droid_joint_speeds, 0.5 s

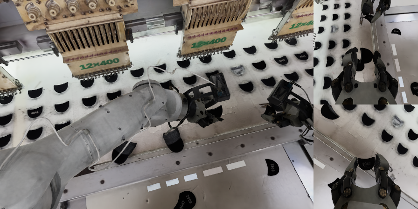R joints -75 -8 58 -125 -29 6 36, 393 -258 70, 57 33 -75, 60 -79 11, 49. L joints 2 -62 15 -84 27 -31 -3, 416 -74 110, -2 -84 -54, -100 6 -5, 43. Camera 184 171 697, 45 -11 -89, -24 -97 0

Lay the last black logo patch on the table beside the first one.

[-0.15, 0.27, -0.09, -0.22, -0.09, -0.15, -0.28, 0.62, 0.18, 0.05, -0.13, -0.02, 0.09, 0.06, 0.21, 0.67]
